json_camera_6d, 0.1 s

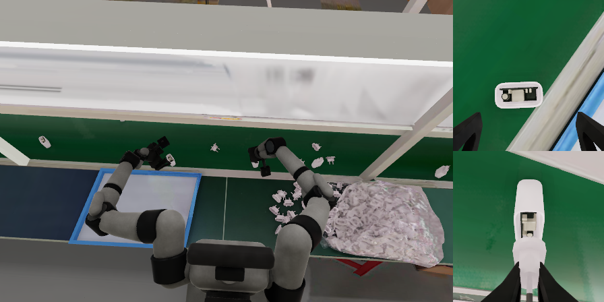R 144 20 1293, -10 14 98, -96 23 -13, 12. L -296 33 1285, 48 14 87, 55 72 -42, 74. Camera 1221, 0 -50 -87
{"right": {"position": [0.144, 0.020, 1.293], "rotation": [0.248, 0.962, -0.115, -0.964, 0.232, -0.131], "gripper": 0.012}, "left": {"position": [-0.296, 0.033, 1.285], "rotation": [0.687, -0.675, -0.267, 0.548, 0.724, -0.420], "gripper": 0.074}}

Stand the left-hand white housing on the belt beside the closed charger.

{"right": {"position": [0.144, 0.020, 1.293], "rotation": [0.248, 0.962, -0.115, -0.964, 0.233, -0.131], "gripper": 0.004}, "left": {"position": [-0.304, 0.034, 1.286], "rotation": [0.685, -0.679, -0.265, 0.553, 0.721, -0.418], "gripper": 0.074}}
